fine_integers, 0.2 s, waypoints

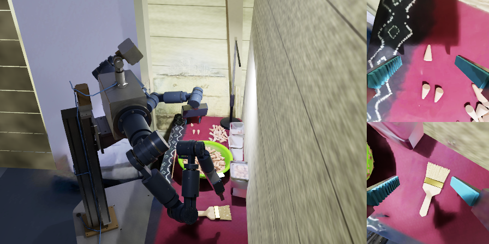R 315 -429 127, 33 1 -95, -2 -100 -2, 92. L 486 262 40, 5 34 -94, 99 -17 -1, 91. Camera -249 -1392 1275, 31 76 -56, 93 -38 0
31469,-42889,12684,-30842,378,-5181,9162,48577,26184,4011,-22062,-18558,-3912,9149

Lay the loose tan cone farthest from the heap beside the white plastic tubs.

31569,-42690,12783,-30848,360,-5180,9162,48674,25980,4031,-22116,-18580,-3859,8710
